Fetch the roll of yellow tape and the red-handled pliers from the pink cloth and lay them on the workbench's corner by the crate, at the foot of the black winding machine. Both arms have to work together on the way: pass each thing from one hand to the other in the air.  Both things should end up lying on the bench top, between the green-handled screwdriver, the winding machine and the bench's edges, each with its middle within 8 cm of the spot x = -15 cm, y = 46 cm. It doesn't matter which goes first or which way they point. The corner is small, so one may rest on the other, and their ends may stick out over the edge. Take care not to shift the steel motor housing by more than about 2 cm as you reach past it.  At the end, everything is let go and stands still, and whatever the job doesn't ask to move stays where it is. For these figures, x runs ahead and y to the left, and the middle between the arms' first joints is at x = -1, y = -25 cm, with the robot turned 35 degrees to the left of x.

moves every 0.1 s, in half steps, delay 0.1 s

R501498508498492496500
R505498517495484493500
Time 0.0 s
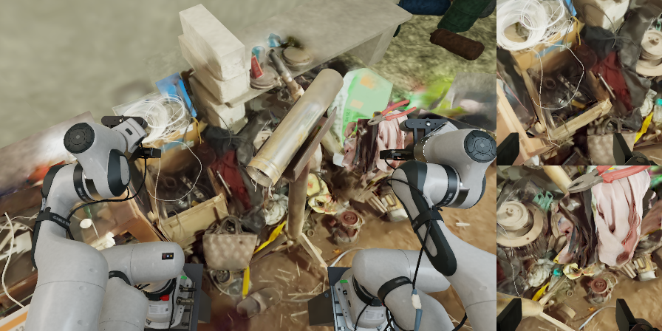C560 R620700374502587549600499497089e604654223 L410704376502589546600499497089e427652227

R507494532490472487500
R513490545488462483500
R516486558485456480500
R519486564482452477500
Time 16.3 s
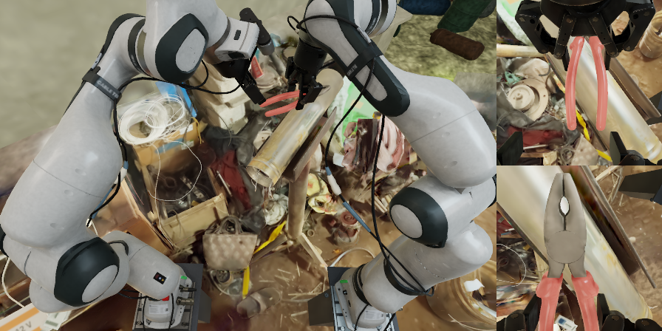C560 R530651386484598485538492408057e594628303 L505636381543588519539501408084e417626277

R476492504501508506490 L524482496497512499500
R476492504501508506490 L524482496497510499500
R478490505501506506490 L520484496497510499500
R481490506501504506490 L515488496498508501500
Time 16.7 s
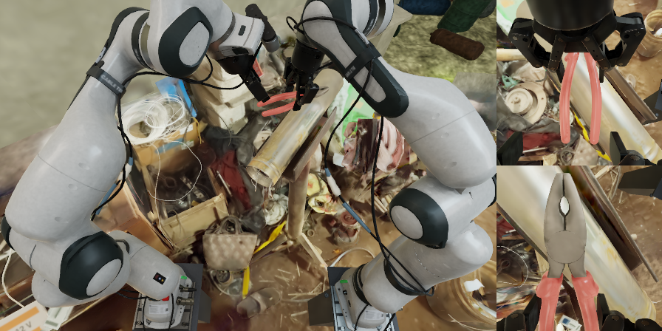C560 R528651386484598485534492406057e594628303 L507634381544588518536501407084e418626279

R483490507503502507490 L511492495498506501500
R484490509503500507490 L508494494498506501500
R486492508503500507490 L507494495
R488492507501500506490 L507494495
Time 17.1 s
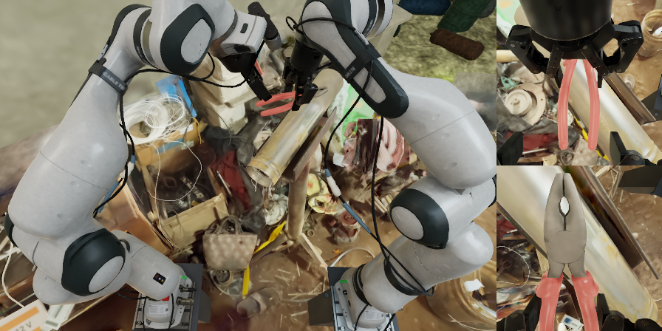C560 R527651386483598486533492406057e594628303 L508633382544588517535501406084e419625280

R489494505 L505496496
R493496505 L504498498
R496496506
R498498505
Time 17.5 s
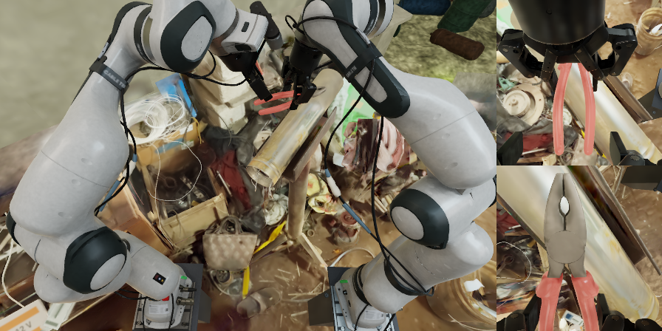C560 R526650386481597486533493406057e594628303 L509633381544589516533500406084e419625281

R500498504
R497498503
R497498503
R497498503
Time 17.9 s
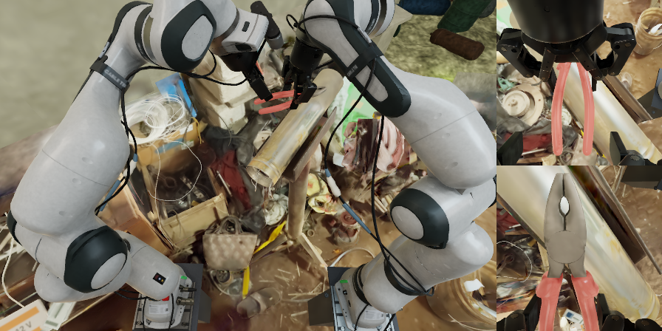C560 R526650386480597486533493406057e594628303 L509633381544589515533500406084e420625282

R499500503
hold
hold
hold
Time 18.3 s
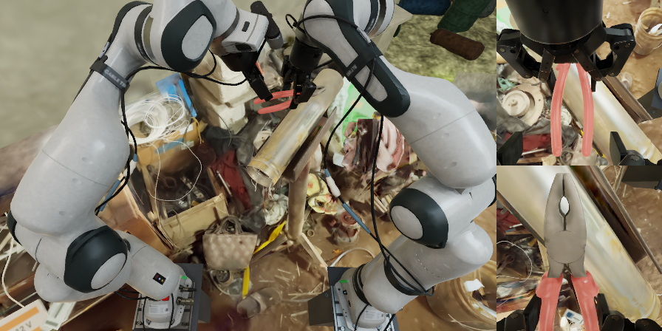C560 R526650386481597486533493406057e594628303 L509633381544589515533500406084e420625282

hold
hold
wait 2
L508516499502500499496
L518532501
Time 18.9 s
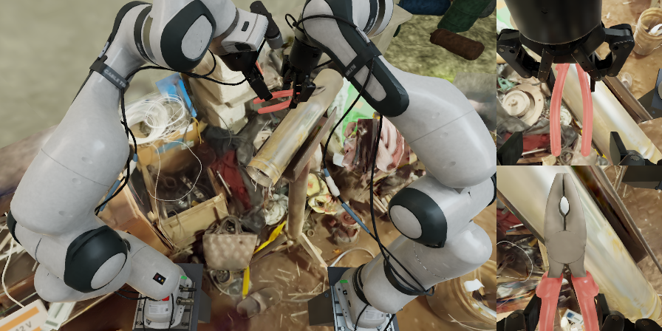C560 R525650387481597486533493406057e594628303 L509632381544589515533500406084e420625282

L528552503503500501493
L532564508
L530562509505498502500
L525556509507498501500
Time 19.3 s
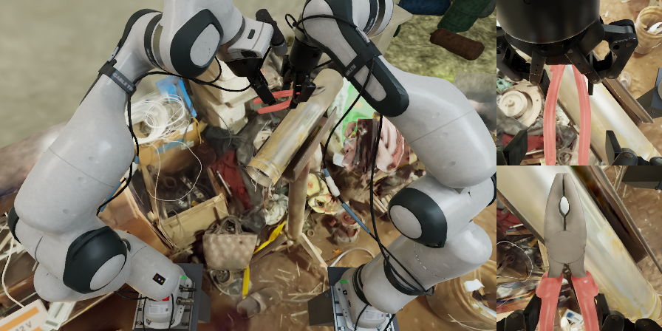C560 R525650387481597486533493406057e594628303 L512638381544589514532499405077e420625282

L519546509507498501500
L514538507507498501500
L509532507507498501500
L505524507507498501500
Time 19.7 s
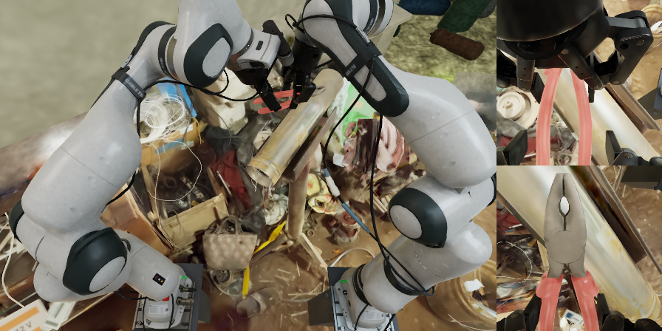C560 R526650386481597486533493406057e594628303 L516644382544589514532500405077e420625281

L504522505507498501500
L504522505507498501500
L505524507507498501500
L507526506507498501500
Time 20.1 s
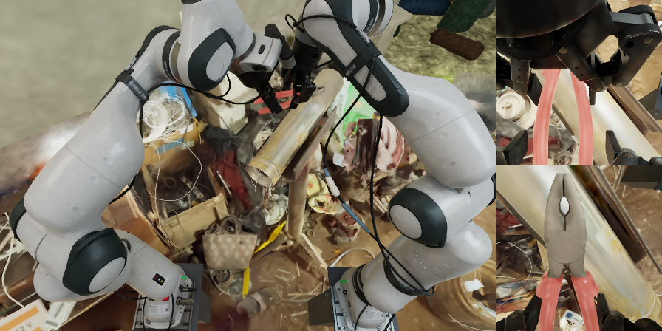C560 R526650386481597486533493406057e594628303 L517646382544589514532500405077e420625281

L505522507507498501500
L502516506505498502500
L500512504505498502500
L498510505507498501500
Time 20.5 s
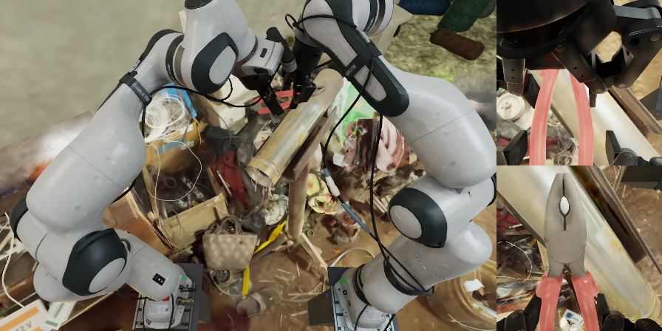C560 R526650386481597486533493406057e594628303 L518648383543589514532500405077e420625281

L498508505507498501500
L500508504507498501500
L497508503
L494506501503498501460
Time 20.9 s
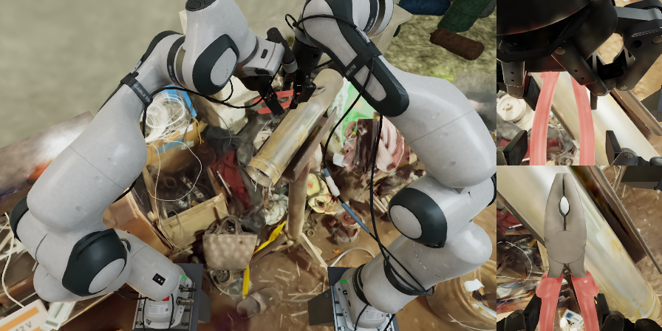C560 R526650386481597486533493406057e594628303 L518649383544589516532501405077e420625281

L492502501503498501460
L492500501503498501460
L496500500500498500460
R500498504 L497502497498498501460
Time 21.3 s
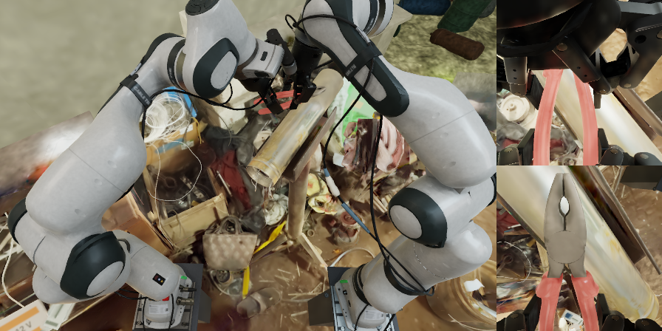C560 R526650386481597486534493406057e594628303 L518649383543588517532503405060e420625280

R500500504 L497502497498500501460
L497502497498500501460
L497504497
L497504497
L497504497
L497504497
L497504497
L497504497
L497502497
L497502497
L497502497
L497502497
L497502497
L497502497
R500500504502502499515 L497502497
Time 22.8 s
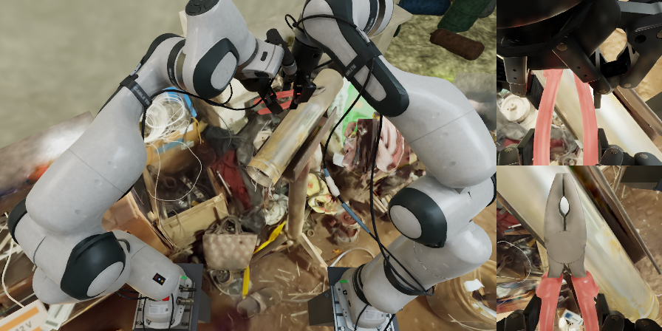C560 R526650386481597486534493406057e594628304 L518649384543588518533503406060e420625280

R500500504502502499515 L497502497
R502500504502502499515 L497502497
R501502497500500500508 L502496499
R496508491 L508482503
